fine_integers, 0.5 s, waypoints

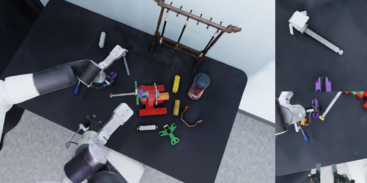R 311 67 307, 37 31 -88, -27 -87 -42, 21. L 519 176 48, 26 -4 -97, -21 -98 -1, 28. Camera 321 -96 1029, 21 11 -97, 48 -88 0
31099,6655,30745,-26786,4819,-4491,2144,51901,17606,4752,30833,-3280,4077,2807

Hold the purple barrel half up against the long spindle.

31095,6639,30739,-26791,4811,-4501,2091,48624,16213,4156,29720,-7073,3894,0
